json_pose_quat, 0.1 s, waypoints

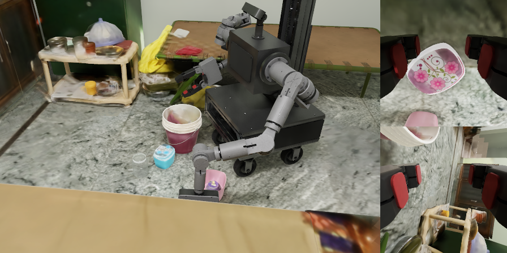R 283 -439 344, 93 0 -36, 36 -1 93, 106. L 541 525 62, 6 4 -100, 91 -41 4, 106. Camera 911 1474 1402, -28 -78 -56, -94 34 0
{"right": {"position": [0.283, -0.439, 0.344], "rotation": [0.395, 0.587, 0.581, 0.403], "gripper": 0.106}, "left": {"position": [0.541, 0.525, 0.062], "rotation": [0.002, 0.839, 0.543, 0.036], "gripper": 0.106}}

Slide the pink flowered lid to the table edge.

{"right": {"position": [0.282, -0.441, 0.343], "rotation": [0.395, 0.587, 0.582, 0.402]}, "left": {"position": [0.540, 0.526, 0.045], "rotation": [0.000, 0.841, 0.540, 0.036]}}
